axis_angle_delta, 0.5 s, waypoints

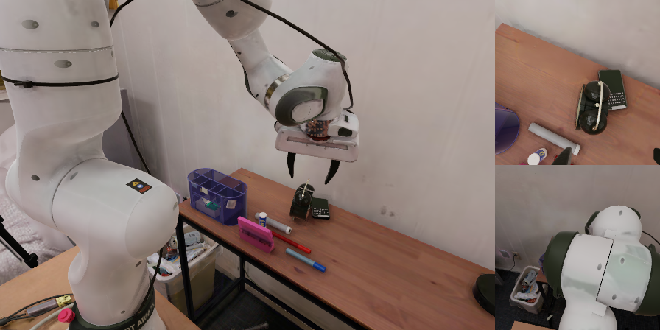R 526 -74 196, 24 17 -96, 41 -91 -6, 86. Camera -136 -374 616, 69 54 -48, 62 -79 0

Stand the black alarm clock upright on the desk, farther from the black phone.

position: 2.5 3.0 -2.0; rotation: -0.54 0.40 -0.74 10.4; gripper: 8.8
